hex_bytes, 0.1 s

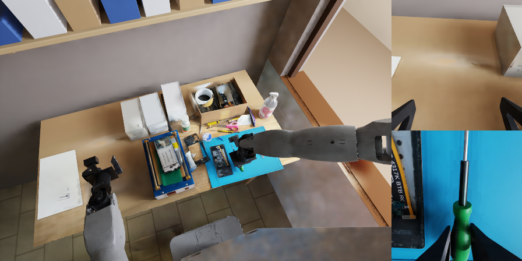R 196 887 282, 2 100 -1, 94 -1 34, 21. L -404 794 255, -34 44 83, 92 0 39, 89. Base. Head -18 62. Camera 915, -1 89 45, 100 1 0

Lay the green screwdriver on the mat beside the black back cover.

81A80081A800808803E70800800800800800800024800800800800800
